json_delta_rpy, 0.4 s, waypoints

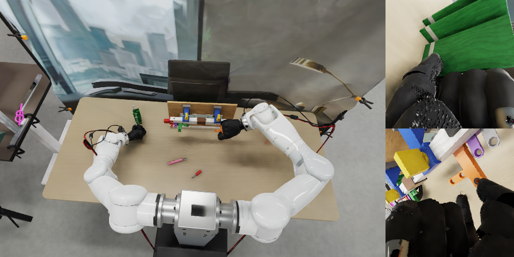R 458 -127 221, 30 5 -95, 19 -98 1, 24, tips -21 -135 203, -17 -163 197, -21 -125 110, -6 -125 109, 8 -117 98. L 561 377 24, 76 21 -61, 26 -97 0, 3, tips -3 140 198, 2 145 189, -19 123 108, -9 124 93, 8 116 92. Camera -135 20 1262, 50 2 -86, 7 -100 2

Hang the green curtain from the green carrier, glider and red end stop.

{"right": {"position": {"x": 0.1, "y": 0.0, "z": 0.1}, "rotation": {"roll": 0.3, "pitch": -0.3, "yaw": -0.2}, "grip": 0.28, "thumb": {"thumb_x": 0.6, "thumb_y": -0.5, "thumb_z": -0.2}, "index": {"index_x": 0.3, "index_y": 0.6, "index_z": -0.3}, "ring": {"ring_x": 0.0, "ring_y": 0.0, "ring_z": -0.1}, "little": {"little_x": -0.1, "little_y": -0.1, "little_z": -0.1}}, "left": {"position": {"x": -18.6, "y": -19.1, "z": 39.2}, "rotation": {"roll": -0.3, "pitch": -0.5, "yaw": 0.5}, "grip": 0.00, "index": {"index_x": 0.0, "index_y": 0.1, "index_z": 0.1}, "little": {"little_x": 0.0, "little_y": 0.0, "little_z": -0.1}}}
